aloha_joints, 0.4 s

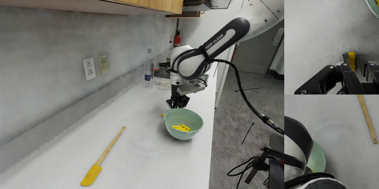R joints -20 36 14 -105 -8 133 25, 607 -61 17, -13 6 -99, 45 89 0, 21. Camera 362 540 456, 56 -68 -47, -77 -64 1
[-0.349, 0.632, 0.253, -1.835, -0.144, 2.325, 0.445, 0.24]

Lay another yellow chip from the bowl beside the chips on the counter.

[-0.354, 0.601, 0.259, -1.852, -0.137, 2.320, 0.434, 0.25]
